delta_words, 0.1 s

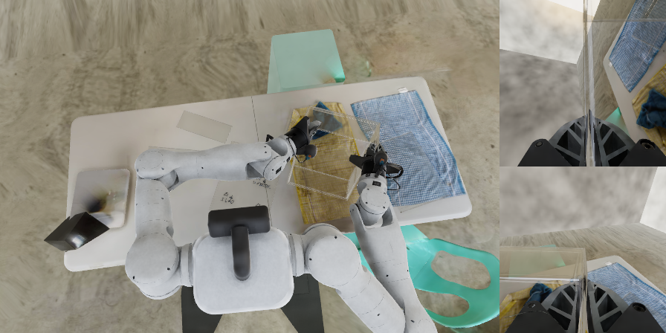R 406 944 405, 30 31 90, 95 -6 -30, 3. L 226 932 467, 73 29 62, -7 93 -35, 3. Camera 1291, -1 95 32, 100 1 0

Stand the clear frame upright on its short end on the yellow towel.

R left 9 down 4 near 3 tipaway 7 cw 1 tipright 1 close 3 L left 9 up 1 near 1 tipaway 8 cw 1 tipright 2 close 3
